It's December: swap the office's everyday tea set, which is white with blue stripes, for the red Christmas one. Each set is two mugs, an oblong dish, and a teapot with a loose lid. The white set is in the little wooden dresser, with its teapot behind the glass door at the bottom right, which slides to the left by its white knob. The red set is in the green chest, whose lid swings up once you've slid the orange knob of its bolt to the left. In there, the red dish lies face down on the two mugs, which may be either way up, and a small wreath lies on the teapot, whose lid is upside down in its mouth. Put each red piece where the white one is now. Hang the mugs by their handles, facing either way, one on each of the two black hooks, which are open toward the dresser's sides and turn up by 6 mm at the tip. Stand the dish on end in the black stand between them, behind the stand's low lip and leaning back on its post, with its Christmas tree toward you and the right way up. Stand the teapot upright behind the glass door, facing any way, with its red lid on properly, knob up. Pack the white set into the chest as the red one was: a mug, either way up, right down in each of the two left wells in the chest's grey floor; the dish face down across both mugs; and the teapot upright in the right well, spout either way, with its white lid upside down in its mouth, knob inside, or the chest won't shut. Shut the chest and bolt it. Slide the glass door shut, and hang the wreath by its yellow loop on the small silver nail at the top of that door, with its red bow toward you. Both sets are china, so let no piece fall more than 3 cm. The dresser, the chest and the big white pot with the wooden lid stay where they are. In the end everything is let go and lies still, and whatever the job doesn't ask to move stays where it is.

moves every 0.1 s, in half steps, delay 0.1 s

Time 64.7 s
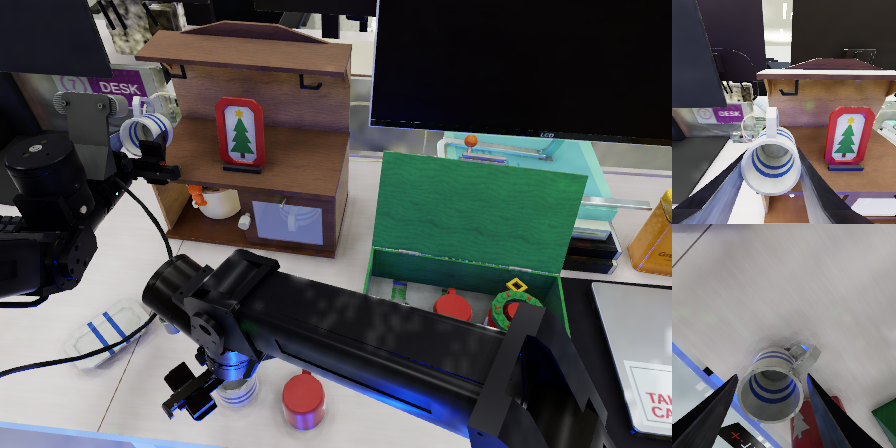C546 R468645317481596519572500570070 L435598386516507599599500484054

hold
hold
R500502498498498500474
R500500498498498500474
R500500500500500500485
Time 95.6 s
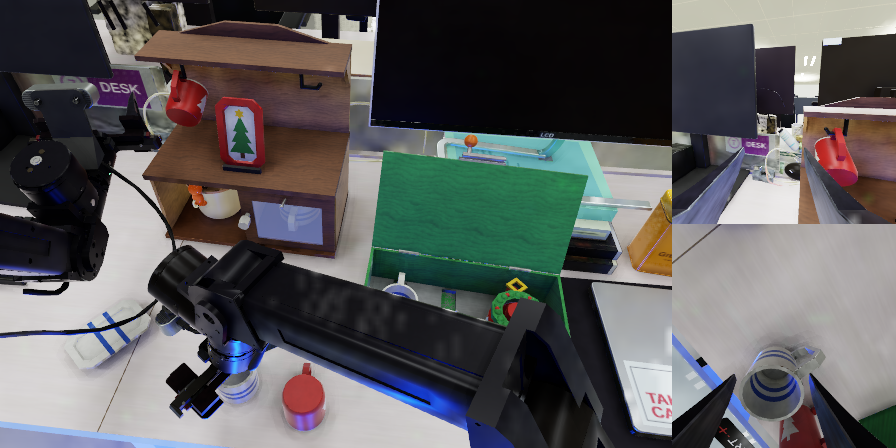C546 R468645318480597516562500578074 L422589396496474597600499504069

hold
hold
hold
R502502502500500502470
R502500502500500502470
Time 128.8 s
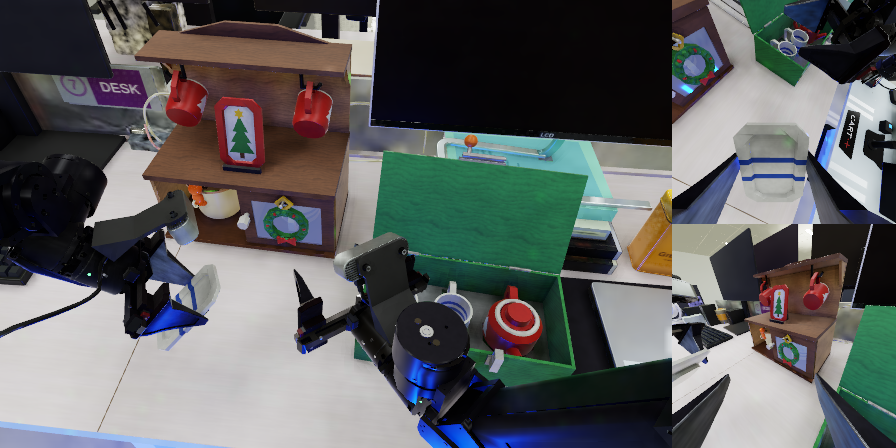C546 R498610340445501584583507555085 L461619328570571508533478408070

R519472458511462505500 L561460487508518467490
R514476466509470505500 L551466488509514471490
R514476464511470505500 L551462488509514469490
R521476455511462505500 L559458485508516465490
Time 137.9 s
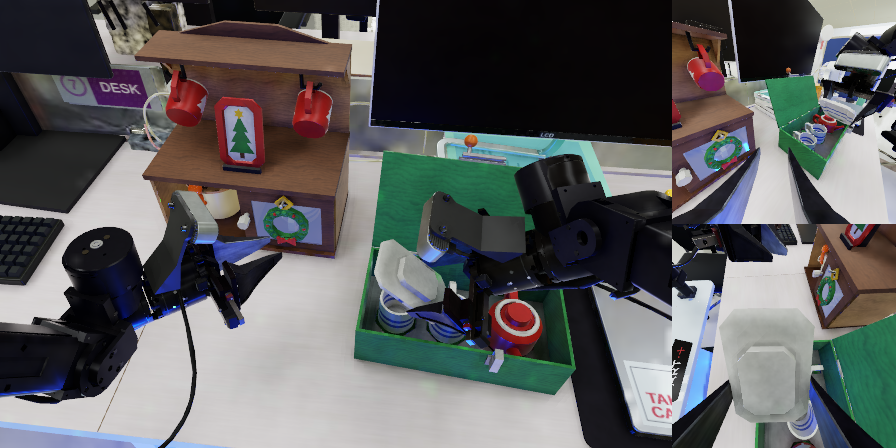C546 R525616332429568520524496597070 L482612344583508556556493418033

R523532508486496461490 L467530546499456506500
R523532510486498461490 L467530546499456506500
R525532511483498460490 L465530546498456504500
R525530509483498460490 L465530546498454504500
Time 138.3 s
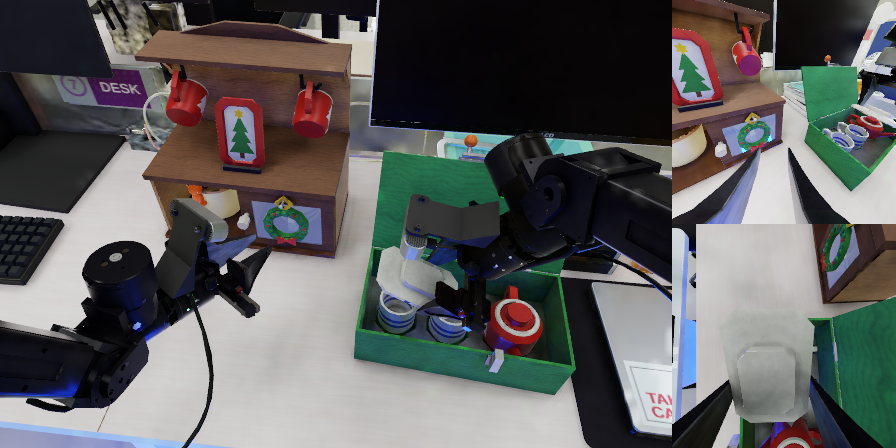C546 R530622336450585515522496598070 L477620352564514576577494436033

R527530507483498460490 L465526544498454504500
R525528507486498461490 L467524544498456504500
R518520500487498475490 L475510531500472502500
R513514494490498483490 L479508527502476502500
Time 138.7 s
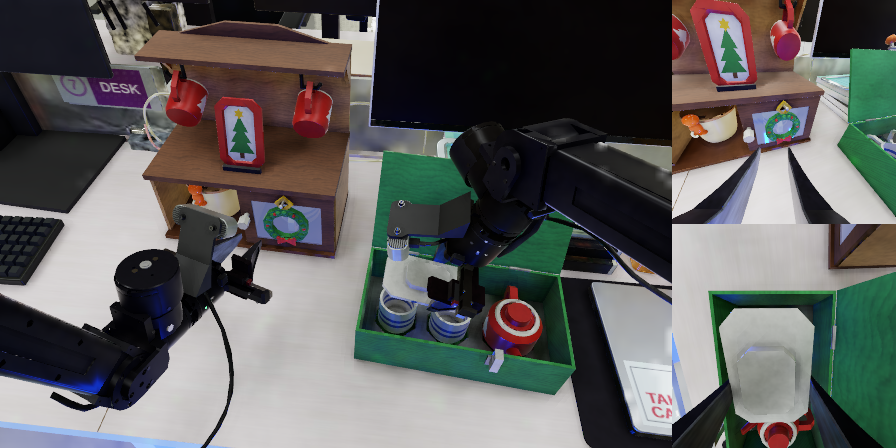C546 R534628340472596509520497598070 L471626360541519589591497459033

R509510495490498485490 L483510524502476500500
R508510497491498487490 L481512524500476500500
R508510495491500489490 L484506520500480500500
R507506491493500493490 L488502517502484500500
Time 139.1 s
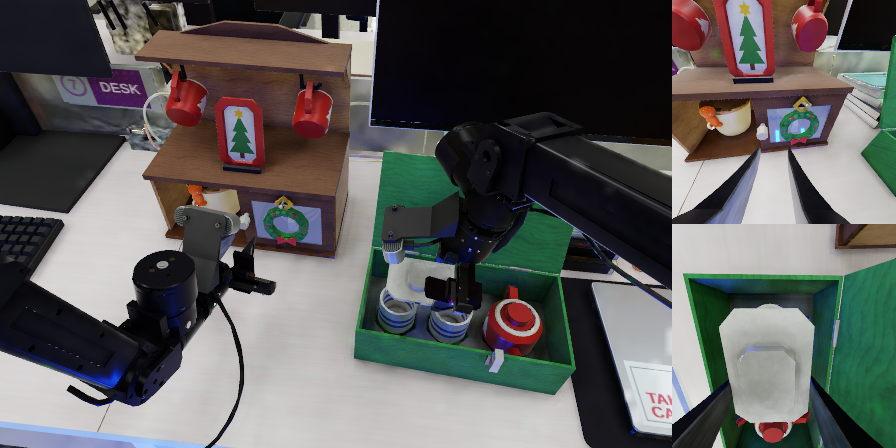C546 R536630342482598506519498598070 L468629364528520594596499471033

R503502490494500499490 L489506513500486500500
R499500488 L489504513500488500500
R499498488 L489502513502486500500
R499500488 L489506513500486502500
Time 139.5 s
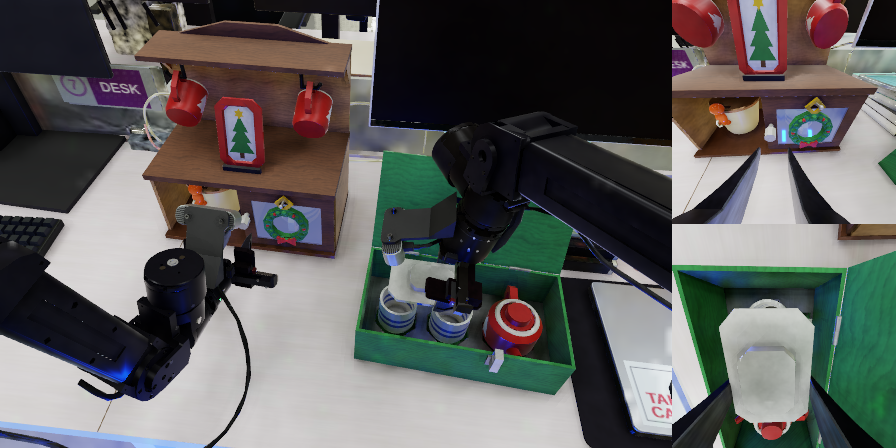C546 R537630342484599505519498598070 L466631367520521596598500479033

R499500490 L493502509500490500500
R499500492 L494498505
R500500496
hold
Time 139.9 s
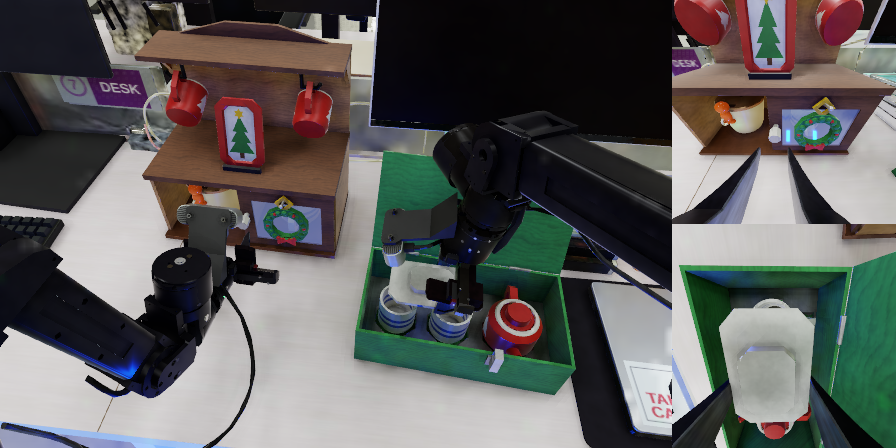C546 R537630341484599503519500598070 L465632368516521597599500484033

hold
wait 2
R500516500 L502502520
R500528500 L504506534
R500528502 L503506530
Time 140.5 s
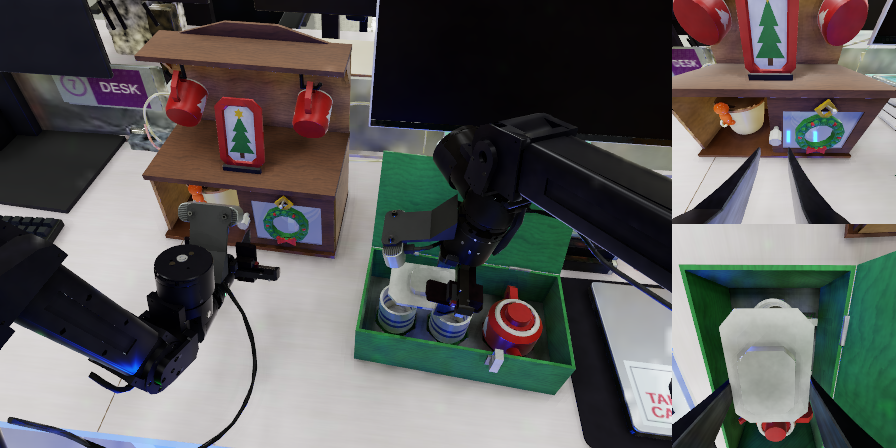C546 R537632340483599503519501598070 L465632370515521597599500485033

R498522504 L505506524
R498518502 L506504521
R500518500 L506504519
R500516500 L506502515
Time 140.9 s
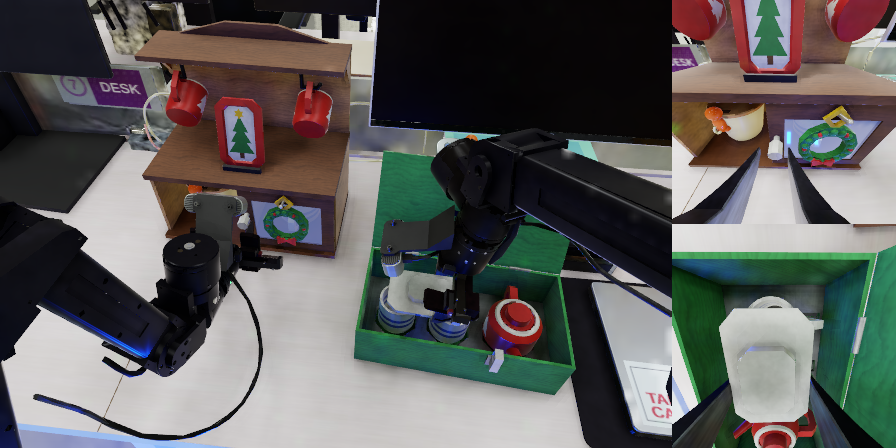C546 R537636341483599503519501598070 L465633375514521597599500485033

R500514502 L504502516
R500512502 L503502510
R500514500 L502502504
R500516500
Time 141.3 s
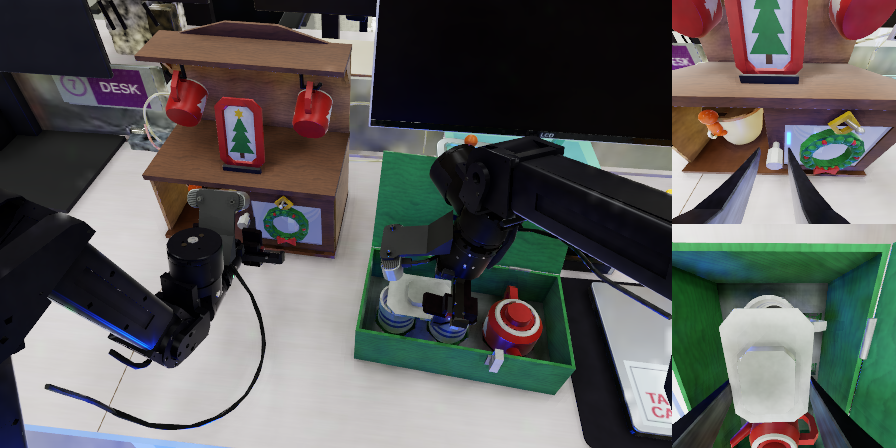C546 R537638341483599503519500598070 L466633377514521597599499486033

R500512500
R500508502 L504498502
R500504500
hold
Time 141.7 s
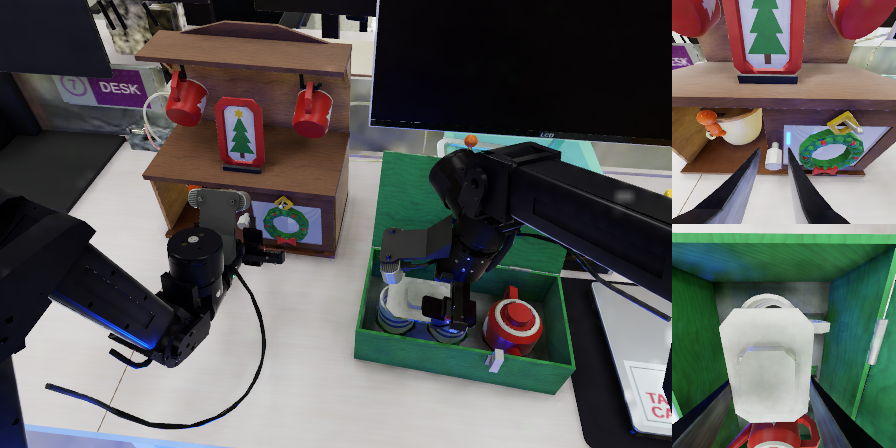C546 R537639341483599503520500598070 L466633378515521597599500485033

hold
hold
R500502500500500502514 L500500500500500500476
R500500500500500502514 L500500500500500500476
R500500500500500500510 L500500500500500500487
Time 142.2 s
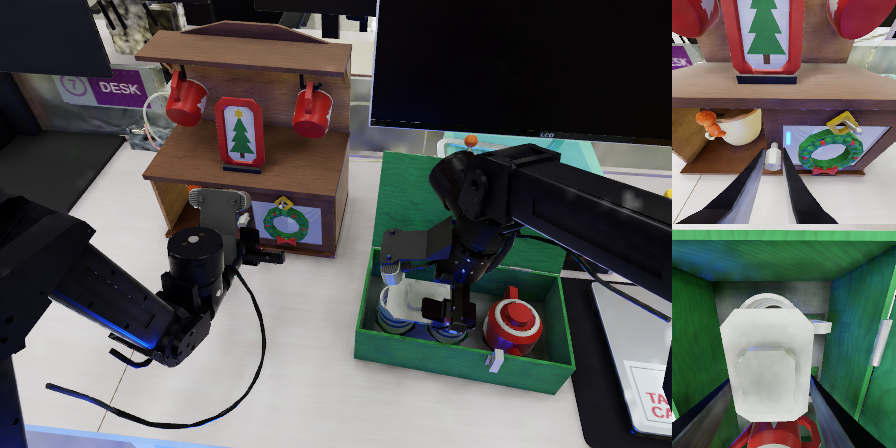C546 R536640341483598503520501598077 L466633378515521597599500485019

L500500500500500500493
L500500500500500500493
L500500500500500500493
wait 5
R500472500 L476500505
R500444500 L455500507
R504442500500512502500 L437500511
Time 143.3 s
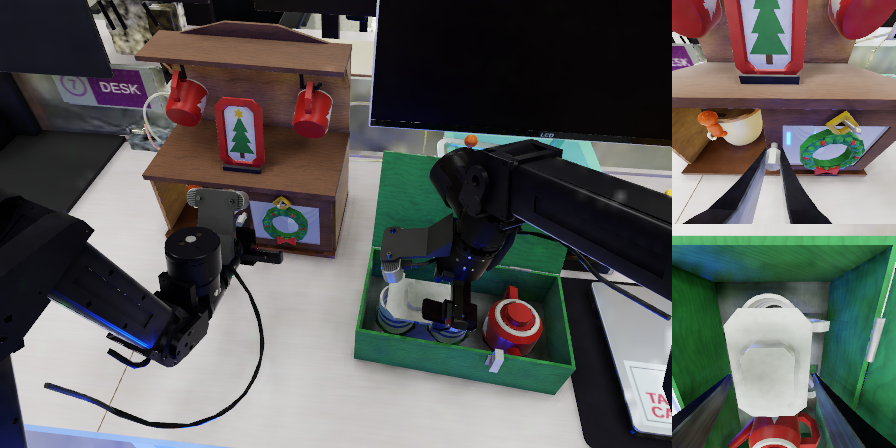C546 R537637341483599503520501598082 L464633378515521597599500485016

R511454495500524502500 L437500511
R515474494500536502500 L437500511
R518486498502542502500 L437500509
R520494500504546502500 L437502509
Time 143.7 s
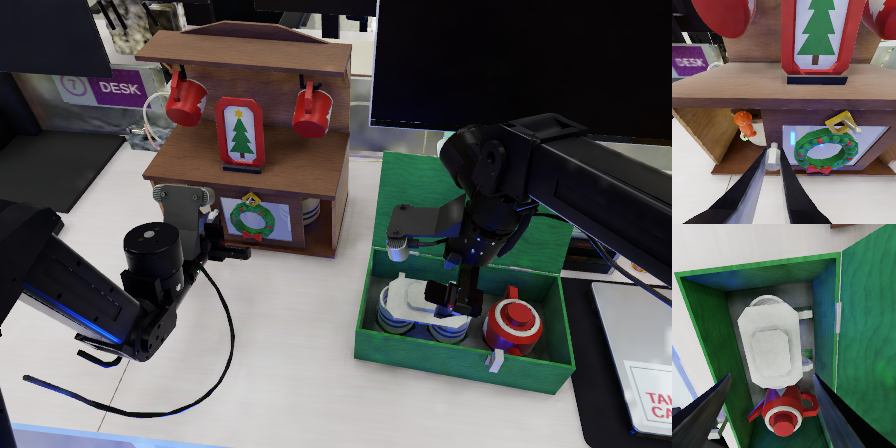C546 R538630340483598505533501594082 L452633380515521597599500485016

R518496502504546502500 L439500511500500502490
R519494504504546502500 L439500511
R518494502504546502500 L437500511
R518494502504546502500 L439500511
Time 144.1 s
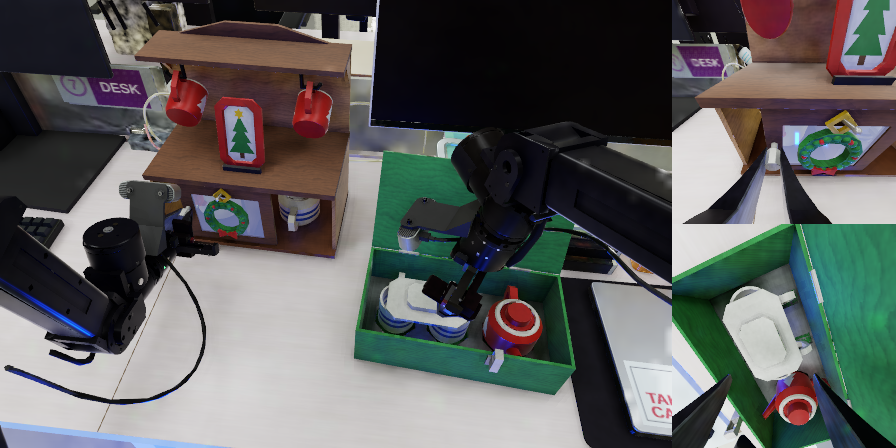C546 R541629339485598511557499582082 L440633382515521597599500485016

R519494504504546502500 L441500509
R521494504504546502500 L462500506
R520494502504548502500 L484500504
R520494502504548502500
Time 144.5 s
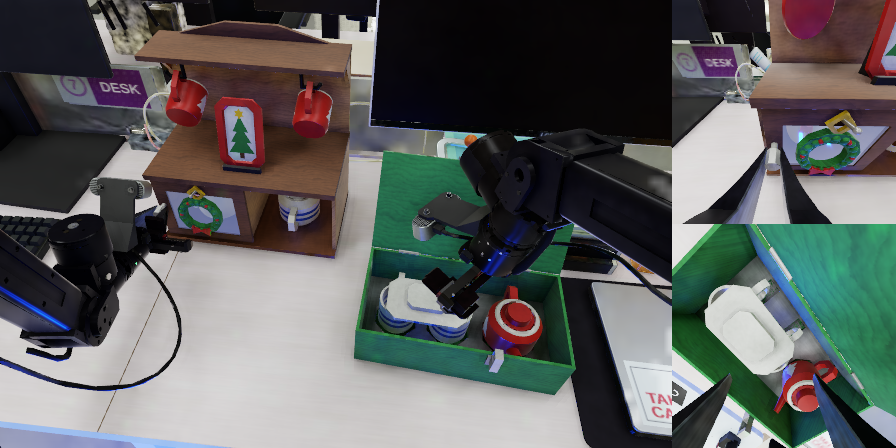C546 R545629339489598516577498564082 L432633383515521597599500485016

R519494504504546502500
R521494504504546502500
R520494502506546501500
R520494502506548501500
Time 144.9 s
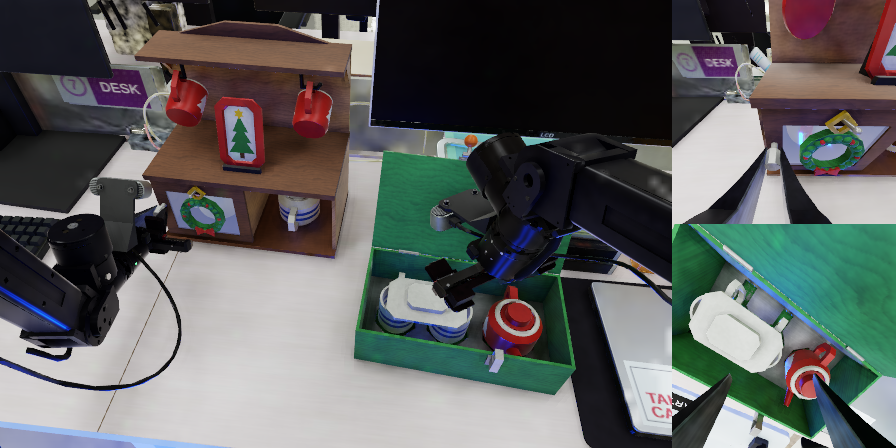C546 R548628338494598519591498540082 L432633383515521597599500485016

R520494502506548501500
R520496502504546502500
R520496502504546502500
R522496502504548502500
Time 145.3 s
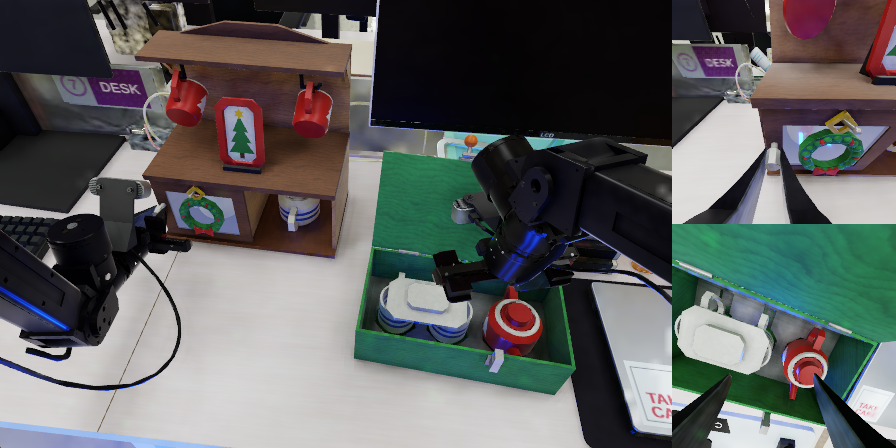C546 R551627338499598522599498514082 L431633383515521597599500485016

R522496500504548502500
R524498499504548500500
R524500499504546500500
R524502499504546500500
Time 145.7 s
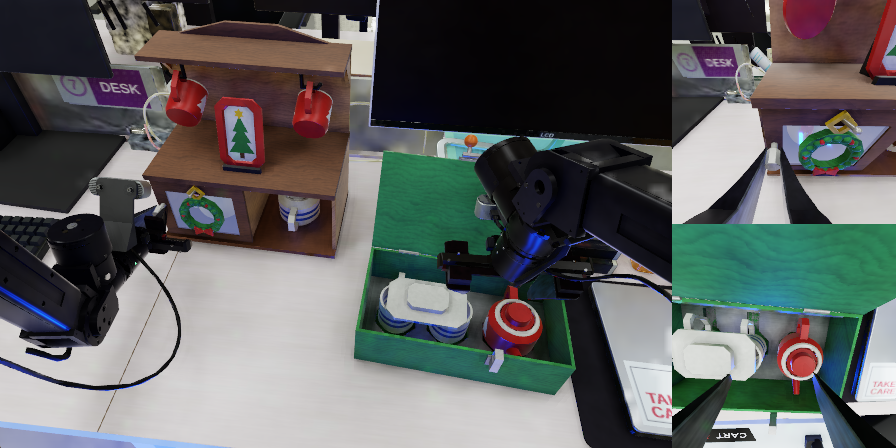C546 R554627337505597523599498486082 L431633383515521597599500485016

R524504497504546500500
R524508497504548500500
R524510497504548500500
R524510499504548500500
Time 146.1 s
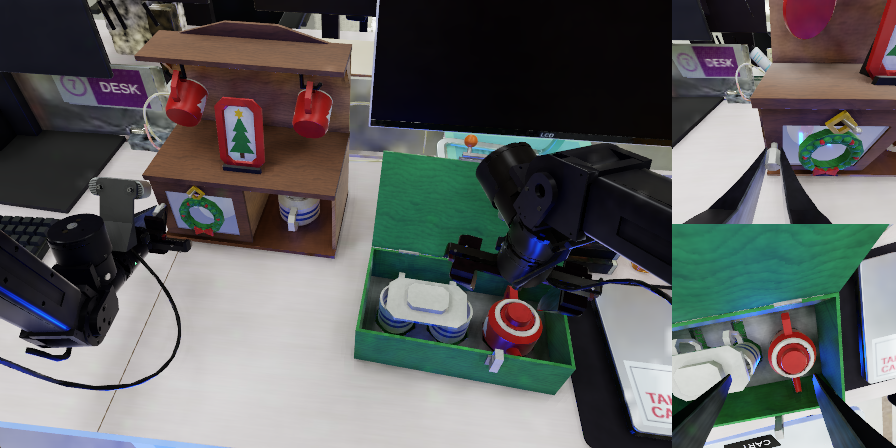C546 R558628337511597522592499460082 L431633383515521597599500485016

R524512499504546500500
R518510500504532498500
R516510500502528498500
R516510500502530498500
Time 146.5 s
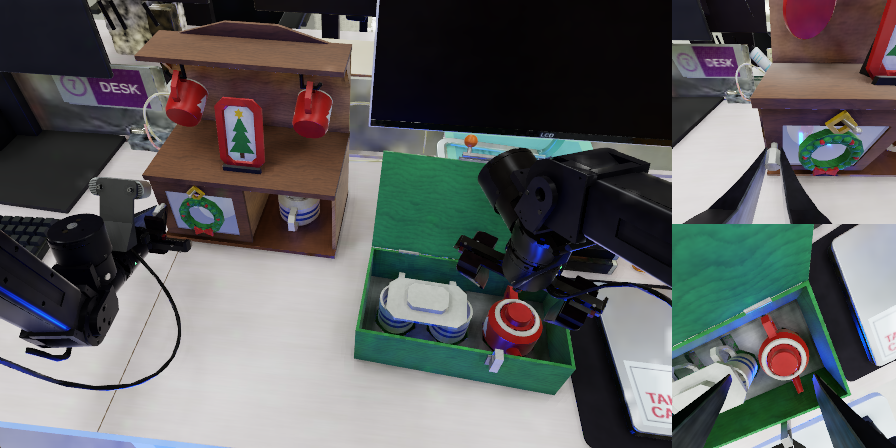C546 R560630336515597521580500440082 L431633383515521597599500485016

R518510498502530498500
R520508500504530498500
R520510500502532498500
R516508500502522498500
